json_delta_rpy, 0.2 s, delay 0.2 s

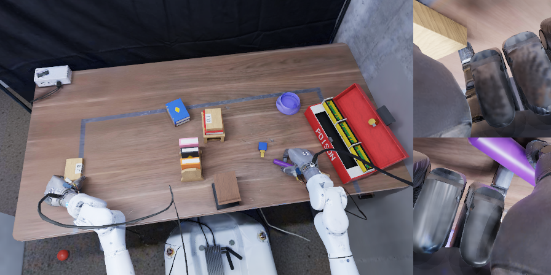R 441 -286 10, 9 14 -99, -84 54 0, 16, tips -49 -152 236, -46 -177 237, -25 -147 137, -3 -149 134, 15 -155 126. L 517 520 14, 31 -3 -95, 11 99 0, 61, tips -79 132 229, -81 206 228, -35 153 129, -16 156 127, 5 164 120. Camera 117 77 1038, 43 -8 -90, -18 -98 0

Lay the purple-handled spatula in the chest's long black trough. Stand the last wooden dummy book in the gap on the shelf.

{"right": {"position": {"x": -0.6, "y": 0.0, "z": 4.2}, "rotation": {"roll": 0.2, "pitch": 0.2, "yaw": 0.1}, "grip": 0.00}, "left": {"position": {"x": -0.3, "y": 0.2, "z": 4.4}, "rotation": {"roll": 0.0, "pitch": -0.1, "yaw": -0.2}, "grip": 0.17}}
